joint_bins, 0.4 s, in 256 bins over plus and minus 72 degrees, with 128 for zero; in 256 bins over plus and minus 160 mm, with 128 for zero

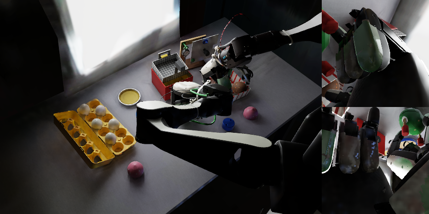R joints -8 -71 49 -41 -69 8, 349 -83 108, -37 43 -83, -89 10 45, 89, tips 30 129 79, 36 12 87, 23 72 13, 39 70 2, 56 70 -11. L joints 30 -93 54 -92 -83 154, 390 37 45, 1 -18 -98, 100 3 0, 48, tips 23 -110 78, 21 -35 81, 15 -74 14, 32 -74 2, 48 -75 -9. Camera -154 505 959, 52 -34 -78, -55 -84 0

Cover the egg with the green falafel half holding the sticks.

128 128 128 128 128 128 254 128 128 128 128 128 128 128 128 128 128 128 128 128 128 128 129 127 129 130 128 126 0 128 128 128 128 128 128 128 128 128 128 128 128 128 128 128
